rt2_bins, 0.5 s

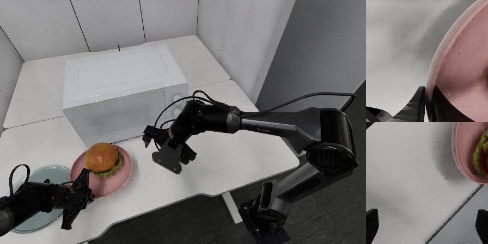R 233 -56 192, 27 32 -91, 58 70 42, 98. L 210 200 83, 27 -17 -95, 82 -48 31, 6. Camera -103 -9 724, 62 -21 -76, -32 -95 0

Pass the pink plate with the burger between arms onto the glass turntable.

0 129 109 138 145 116 109 1 124 173 121 129 129 174 255
